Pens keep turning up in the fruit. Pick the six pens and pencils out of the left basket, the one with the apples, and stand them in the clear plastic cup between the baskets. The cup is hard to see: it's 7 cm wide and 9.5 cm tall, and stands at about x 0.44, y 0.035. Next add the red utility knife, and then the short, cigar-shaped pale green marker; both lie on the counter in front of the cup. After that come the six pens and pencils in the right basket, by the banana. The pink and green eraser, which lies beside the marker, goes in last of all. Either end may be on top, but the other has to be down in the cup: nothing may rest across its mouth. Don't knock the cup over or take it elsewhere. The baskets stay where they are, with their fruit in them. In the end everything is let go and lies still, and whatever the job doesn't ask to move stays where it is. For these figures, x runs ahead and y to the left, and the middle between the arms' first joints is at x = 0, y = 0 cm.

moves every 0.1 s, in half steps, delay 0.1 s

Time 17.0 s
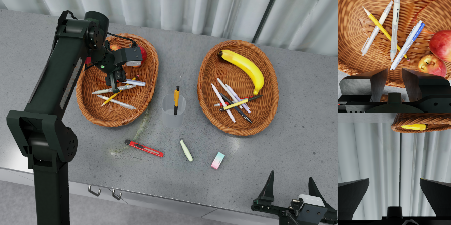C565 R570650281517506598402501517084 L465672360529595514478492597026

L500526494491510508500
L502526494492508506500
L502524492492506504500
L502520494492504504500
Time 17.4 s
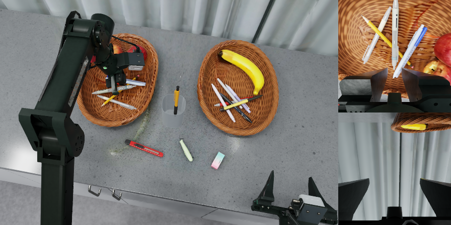C565 R570650281517506598402501517084 L464677360524597508484496599026

L502518494495504503500
L502520492493504502500
L504518495493504502500
L504512495496502501500
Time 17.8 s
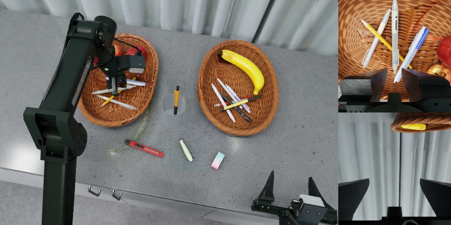C565 R570650281517506598402501517084 L464679360521597507486496599026

L502508492
L504504493
L504500495
L504500495
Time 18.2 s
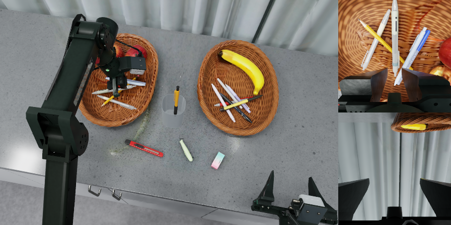C565 R570650281517506598402501517084 L464681360520598506486497599026

L504500495
L504500495
L503500497
L503500497
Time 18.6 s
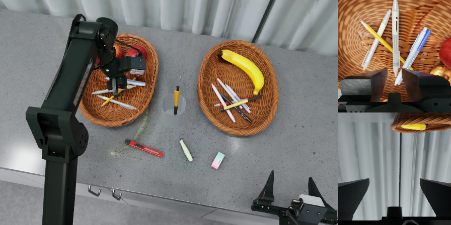C565 R570650281517506598402501517084 L464681360521598505486498599026

hold
hold
hold
hold
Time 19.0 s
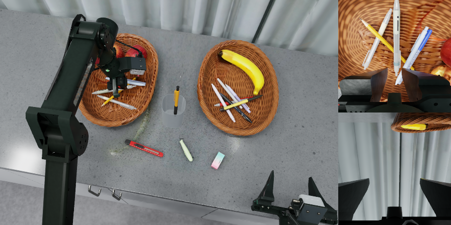C565 R570650281517506598402501517084 L464681359521598505486498599026

L500506500497500501500
L502512501497500503500
L502516501496498505500
L498520499496498505500
L496520501
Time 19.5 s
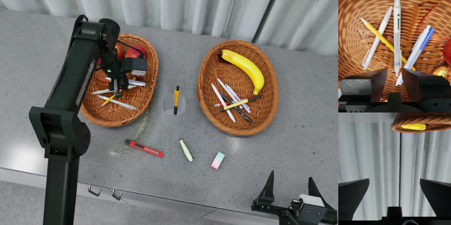C565 R570650281517506598402501517084 L465682359521598503487499599026

L493520502
L493520502
L494516505
L494514506
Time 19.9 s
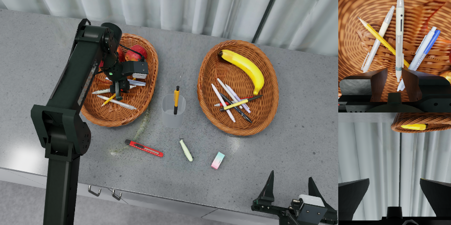C565 R570650281517506598402501517084 L465686359520598502487501599026

L494508505
L494504505
L495500503
L492500504
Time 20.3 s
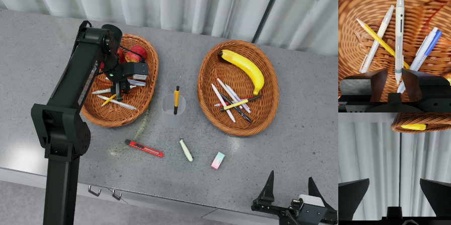C565 R570650281517506598402501517084 L465687359520598502487501599026

L492500504
L492500504
L495500503
hold
hold
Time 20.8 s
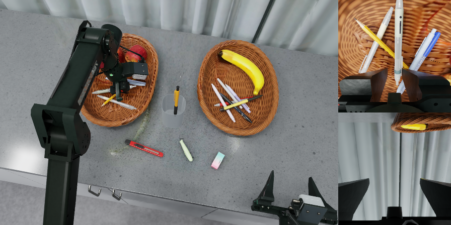C565 R570650281517506598402501517084 L465687359519598503486500599026

hold
hold
L500500500499500502474
L500500500500500500474
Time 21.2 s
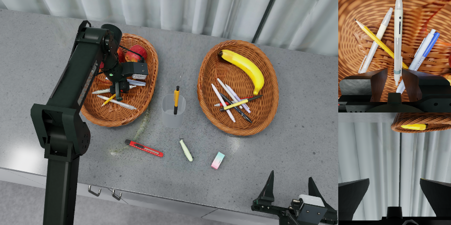C565 R570650281517506598402501517084 L464687359519598503486500599020

L500500500500500500487
L501502498498500499491
L501500498500500500492
L502500501500500500492
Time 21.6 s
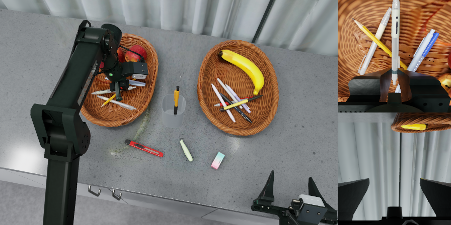C565 R570650281517506598402501517084 L464687359519598503486500599010

L502474501503500499492
L502448501505500497492
L503428499507494490492
L503420499507488483492
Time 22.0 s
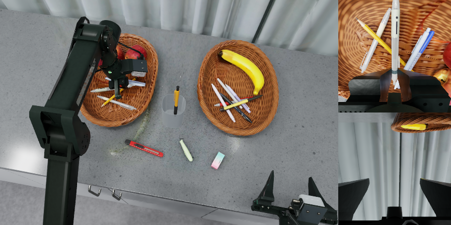C565 R570650281517506598402501517084 L464682360519598505485498599010

L504416499512484476492
L503418499512484474492
L503446503510490482492
L507478504505496491492
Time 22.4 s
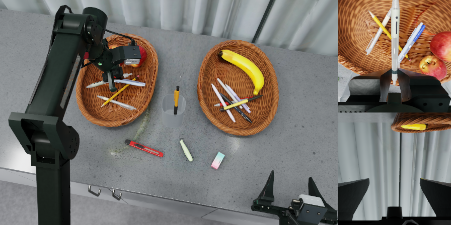C565 R570650281517506598402501517084 L464667359530594514476494597010

L506502500
L506502500
L506500500
L506500502
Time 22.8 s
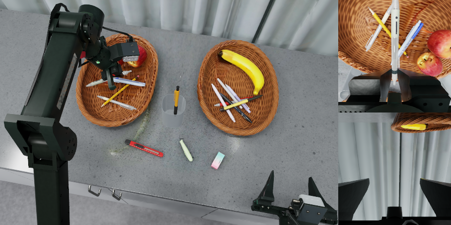C565 R570650281517506598402501517084 L464666360531594515475493596010

L504500501
hold
hold
hold
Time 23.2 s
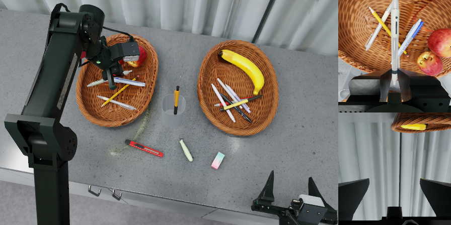C565 R570650281517506598402501517084 L465665360532594515475493597010

L514486490507492490492
L527472481515484478492
L537452482524478470492
L539444489527476467492
L537452489525476466492
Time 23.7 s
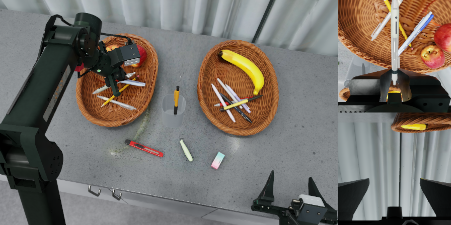C565 R570650281517506598402501517084 L469661355542587525464490593010

L535454488525476468492
L535450488525476468492
L535446488525476466492
L534446485525476466492
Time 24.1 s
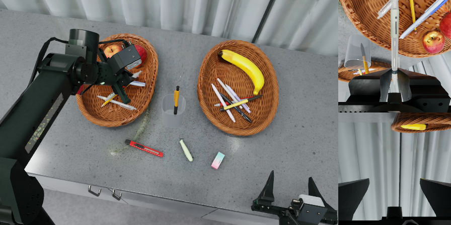C565 R570650281517506598402501517084 L476655350552574543449487585010

L532446485525476468492
L531444487525474468492
L529444488525474468492
L526444489527472469492
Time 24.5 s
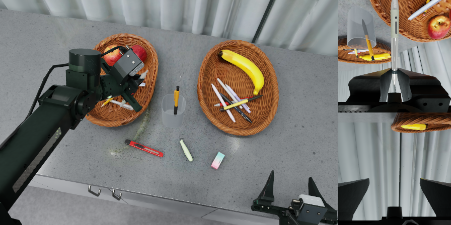C565 R570650281517506598402501517084 L484647344559554560434489574010

L527444488527472467492
L525442487525470466492
L524440489525470466492
L524440491525470466492
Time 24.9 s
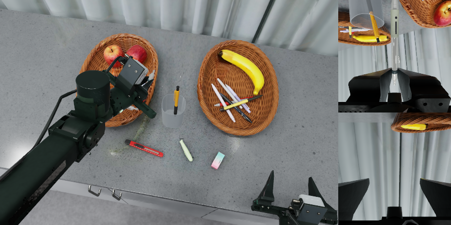C565 R570650281517506598402501517084 L490641341558536573424493564010

L526440491525470466492
L530444499526470464492
L532448506526470464492
L534480525519476474492
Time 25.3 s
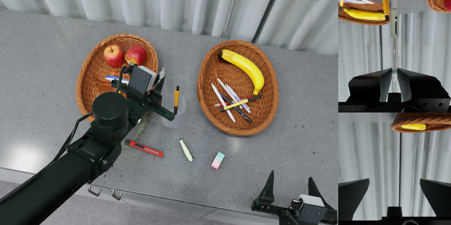C565 R570650281517506598402501517084 L498633338551515584415500552010

L536506539511484485492
L519506533507490492492
L505512518508492494492
L494526513508492494492
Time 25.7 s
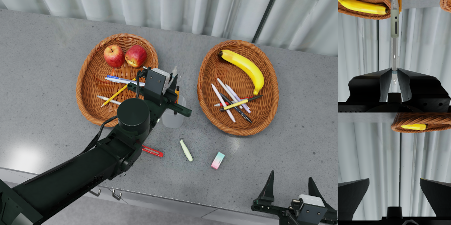C565 R570650281517506598402501517084 L505637343547508588412505547010

L493552508506494495492
L491558508505494497492
L489546507506494495492
L489536507506494495492
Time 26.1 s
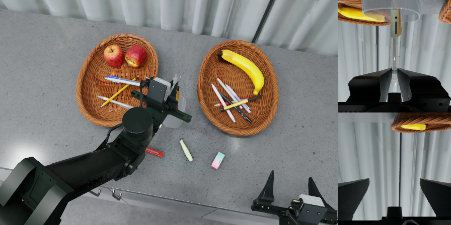C565 R570650281517506598402501517084 L505651343546508588411505546010

L489526507505494497492
L490510505505494497492
L490506505505496497492
L490508505505496497492
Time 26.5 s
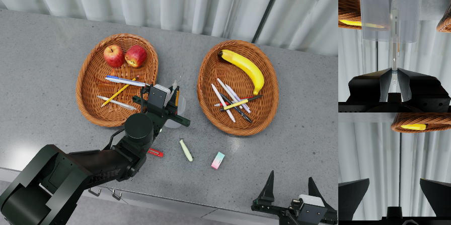C565 R570650281517506598402501517084 L505655344546507588411505546010

L490514505504496499492
L492510506504496499492
L492506504503496499492
L492504504
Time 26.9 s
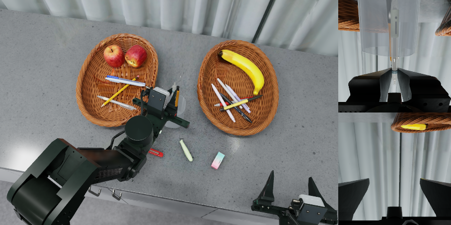C565 R570650281517506598402501517084 L505659344546506589411505546010

L492506504503496499492
L491506503504496499492
L491500503504496499492
L492494504504496499492
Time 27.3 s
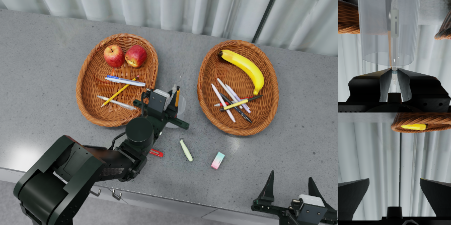C565 R570650281517506598402501517084 L505662344546506589411505546010

L492490504503496499492
L492492504
L492492504
L492492504503496499492
L492492504
L493494502
